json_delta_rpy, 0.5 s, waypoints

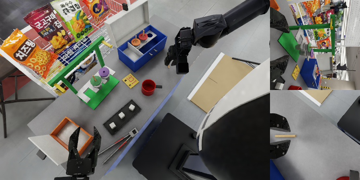R 331 -296 35, 14 -16 -98, 77 63 1, 22. L 408 252 135, 65 -74 -17, -75 -66 0, 61. Camera 197 207 704, 26 -33 -91, -79 -62 0

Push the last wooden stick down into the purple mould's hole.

{"right": {"position": {"x": 1.8, "y": -2.3, "z": -16.2}, "rotation": {"roll": 0.0, "pitch": 0.1, "yaw": 0.0}, "grip": 0.21}, "left": {"position": {"x": 0.3, "y": 0.0, "z": 0.3}, "grip": 0.64}}
